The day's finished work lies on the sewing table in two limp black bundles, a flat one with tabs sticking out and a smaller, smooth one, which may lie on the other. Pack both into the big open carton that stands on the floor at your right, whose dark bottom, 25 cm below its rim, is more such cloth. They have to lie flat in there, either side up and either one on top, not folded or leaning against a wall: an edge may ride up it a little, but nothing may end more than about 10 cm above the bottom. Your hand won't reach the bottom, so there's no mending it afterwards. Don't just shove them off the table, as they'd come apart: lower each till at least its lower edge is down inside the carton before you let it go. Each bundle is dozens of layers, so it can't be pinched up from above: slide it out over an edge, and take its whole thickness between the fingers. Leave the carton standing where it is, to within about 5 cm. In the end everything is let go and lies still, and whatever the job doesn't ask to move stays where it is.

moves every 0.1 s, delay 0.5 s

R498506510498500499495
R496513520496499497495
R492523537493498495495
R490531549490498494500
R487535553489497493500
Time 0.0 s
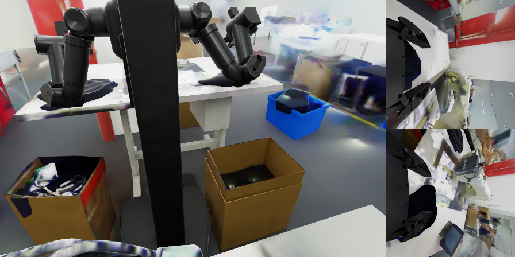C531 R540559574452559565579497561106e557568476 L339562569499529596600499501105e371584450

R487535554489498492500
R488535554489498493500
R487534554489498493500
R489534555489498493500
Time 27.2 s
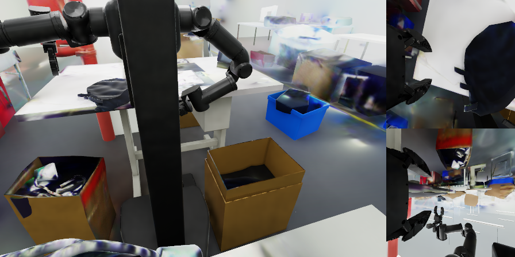C531 R424615491400501502499400500105e560568500 L319581520491600495548500413086e326524440

hold
hold
R490500503500502501467
R481499505500504501467
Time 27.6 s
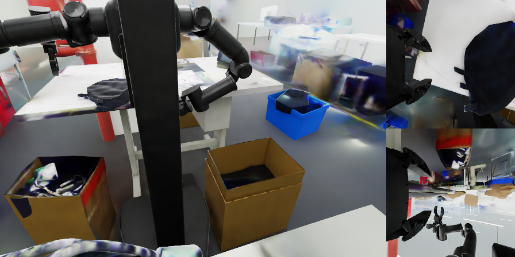C531 R424615491400501502499400499105e559568500 L319581520491600496548500413086e326524440

R464498509500507500471
R452499512500510500485
R446496514500511501500
R447498513499511501500
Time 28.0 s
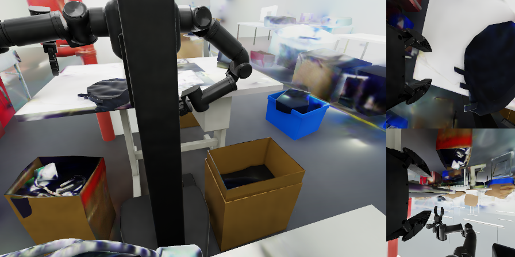C531 R423616491400500503500400499102e557570499 L319581521491600496548500413086e326524440

R456499511499510501500
R465500508500508500500
R477501506500505500500
R484500505500504500500
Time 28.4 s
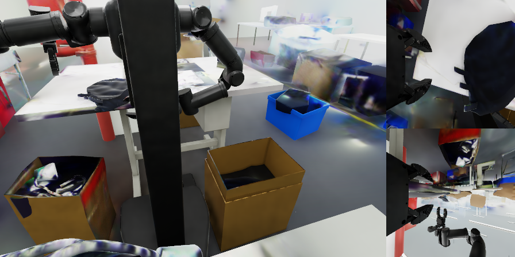C531 R405615495401501515499400499073e546578494 L319581521491600496548500413086e326524440

R493501503e492502491
R497500501
R500502500
hold
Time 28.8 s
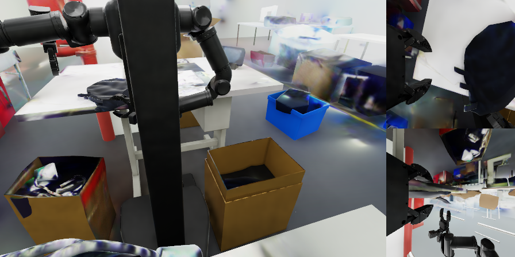C531 R390615499404500526500400499073e533585487 L319581521491600496548500413086e326524440

hold
hold
hold
R500500500500499500460
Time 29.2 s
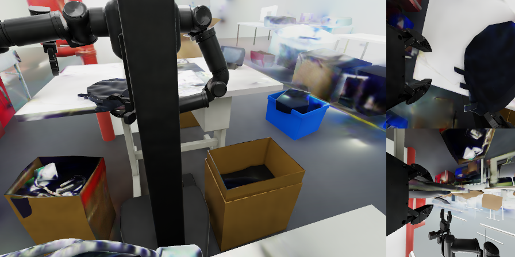C531 R388615500404500529500400499073e530586485 L319581521491600496548500413086e326524440

R500500500500499500460
R501500501500500500460
R501499501500500500460
R501499501500500500465
R500500501500500500477
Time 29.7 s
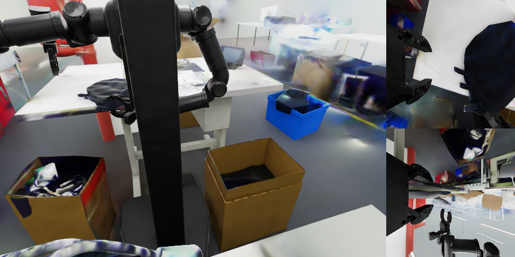C531 R388615499404500528499400499065e530586485 L319581521491600496548500413086e326524440

R501505500499500499485
R501505500499500499486
R501504500500500499486
R501504500
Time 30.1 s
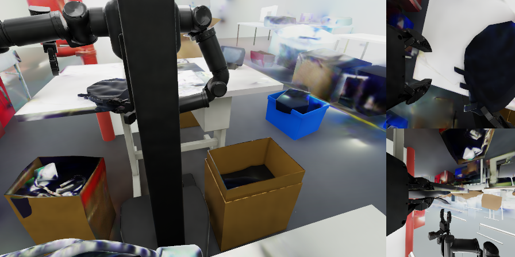C531 R388614499404499528501400499016e530586485 L319581521491600496548500413086e326524440

R501504500
R501504500
R501503500
R500503500
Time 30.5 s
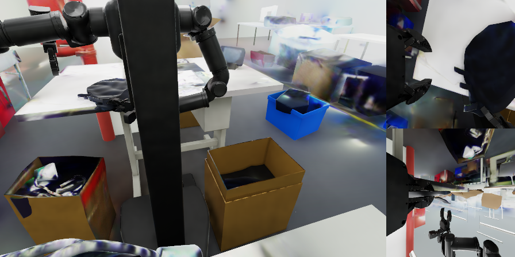C531 R388614500404499528501400499015e532585485 L319581521491600496548500413086e326524440

R500503500
R501503500
R501503500
R501503500
R512503500
R523502501
R543503500
R557503499499499499490
R565503496499497499490
R566502494499496498490
R567501488499494498490
R567500483499492498490
R568501480499490498490
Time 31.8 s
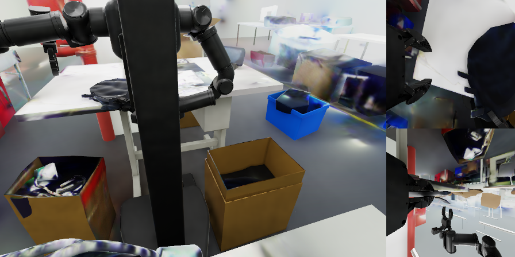C531 R402613500404498527502400498015e542580488 L319581521491600496548500413086e326524440

R569502478498488498490
R569503482497488497490
R569505487497488496490e524451518
R570511492497489494490e519455516
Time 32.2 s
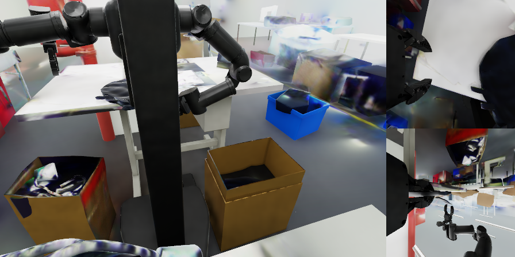C531 R429613497402499519501400498015e561566494 L319581521491600496548500413086e326524440

R571516496497491493490
R569521500496493491490
R569527500496494490490
R568532502496495489490
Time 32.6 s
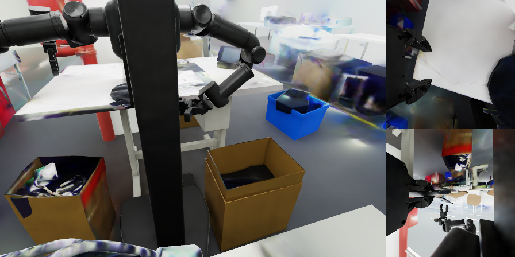C531 R456613491400502503498400501014e574548503 L319581521491600496548500413086e326524440

R567536504496497487490
R566537505496498486484
R566536505496498487481
R568534505497497486479
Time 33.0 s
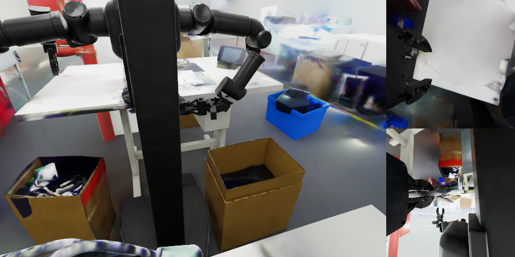C531 R483620491401511491489401505016e578535508 L319581521491600496548500413086e326524440

R569533505498497485477
R567526509500497485476
R568523510502496483475
R568517512504495483474
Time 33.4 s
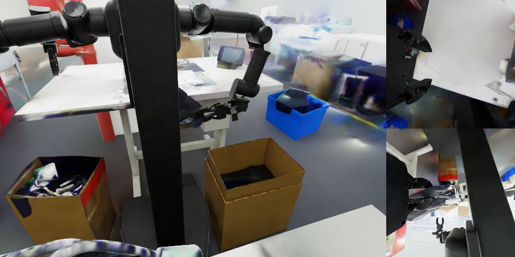C531 R509633492404526486473404509024e579531510 L319581521491600496548500413086e326524440

R568513513505494483473
R566510513506493483474
R564508513506493482479
R565506513506493480486
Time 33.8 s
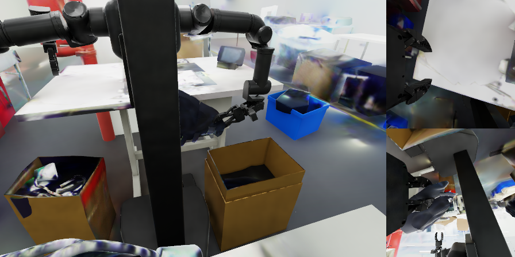C531 R537645494414547481451413507028e579530511 L319581521491600496548500413086e326524440

R569503512505492479487
R565503512505493478490
R562504515505493477491
R562503516505494476492
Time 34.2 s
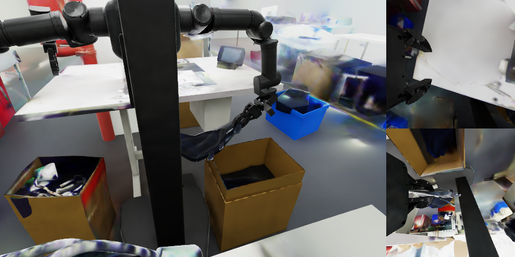C531 R564651501431569480430429494015e579525512 L319581521491600496548500413086e326524440

R561503517505494475492
R559504518505494475492
R556506518505495476492
R553511518506496477492
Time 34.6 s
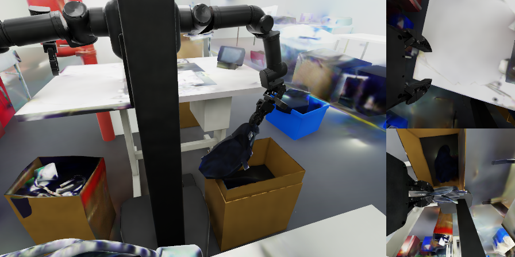C531 R591654508460590481412456481010e579520514 L319581521491600496548500413086e326524440

R553514516506497476492
R546519514506499478493
R540524511506500479493
R534522509505500482493
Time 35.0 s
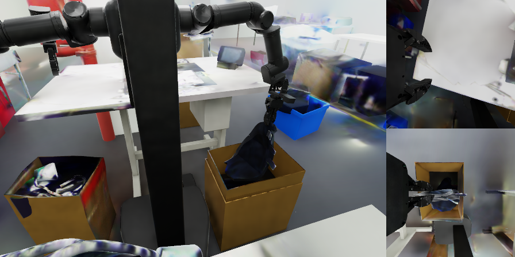C531 R617656516497599488404493472009e579518515 L319581521491600496548500413086e326524440

R529516510505500485493
R522510508504500490493e496525488
R515506506502500493494e497519489
R510502500501501496494
